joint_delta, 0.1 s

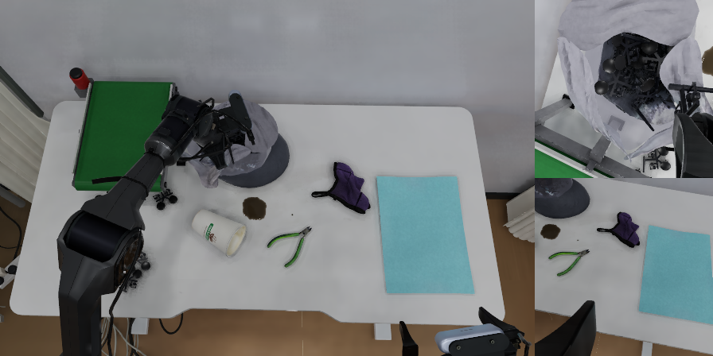R joints 2 -1 -25 4 70 -9, 90 -286 355, 75 9 -66, 16 -99 5, 125. L joints -20 125 -107 1 57 47, 472 106 249, 24 -11 -96, -91 -36 -19, 10. Camera 43 -4 1116, 37 0 -93, 0 -100 -1

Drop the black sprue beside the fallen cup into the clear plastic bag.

L488585377497518479490
